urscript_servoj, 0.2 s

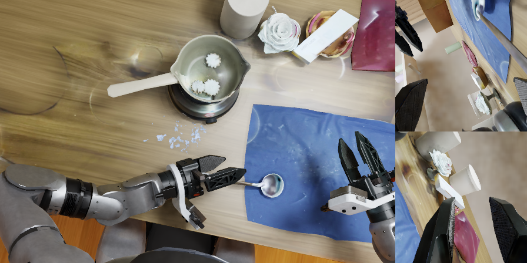R joints 5 -67 11 15 -4 -49 -8, 282 -231 146, 84 53 -9, 33 -38 86, 30. L joints -41 46 -95 -18 72 31 5, 205 -54 64, 48 -85 -22, 24 37 -90, 81. Camera 141 33 870, 14 -2 -99, 21 -98 5
servoj([0.0945, -1.1612, 0.1971, 0.2562, -0.0746, -0.8554, -0.1483]) # right
rq_move(161) # right
servoj([-0.7232, 0.8034, -1.6535, -0.3126, 1.2540, 0.5426, 0.0818]) # left
rq_move(3) # left

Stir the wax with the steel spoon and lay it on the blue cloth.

servoj([-0.7350, 0.8292, -1.5825, -0.3634, 1.0274, 0.4759, 0.0632]) # left
rq_move(1) # left
